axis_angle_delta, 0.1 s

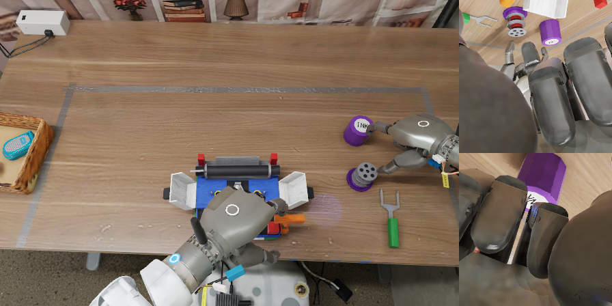R 526 -335 83, 11 4 -99, -98 -15 -11, 80, tips -76 -118 231, -71 -215 231, -30 -138 134, -6 -138 134, 8 -149 123. L 309 -58 198, 6 -35 -93, 97 -19 14, 58, tips -72 131 223, -72 202 224, -35 150 122, -17 156 123, 5 158 114. Camera 182 13 778, 44 1 -90, 1 -100 -1

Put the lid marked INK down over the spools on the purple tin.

right position: 1.6 0.1 0.1; rotation: 0.59 0.42 -0.69 5.9; gripper: 8.3; thumb: 0.0 -0.1 0.0; index: 0.0 0.1 0.0; middle: 0.0 0.0 0.0
left position: 0.0 0.0 0.0; rotation: -0.36 -0.67 -0.65 0.1; gripper: 6.0; thumb: 0.0 0.1 0.0; index: 0.0 0.0 0.0; little: 0.0 0.0 0.0
